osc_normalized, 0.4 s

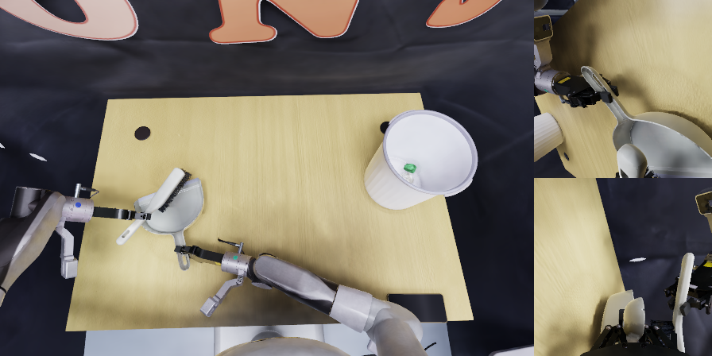R 303 251 83, 25 96 -11, 19 7 98, 12. L 390 337 159, 6 -69 -72, 26 71 -65, 19. Camera 187 4 982, 35 -1 -94, -3 -100 0

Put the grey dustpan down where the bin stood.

[0.001, 0.038, -0.093, 0.000, 0.000, 0.000, 1.00, -0.007, -0.010, -0.102, 0.001, 0.006, 0.086, 0.99]
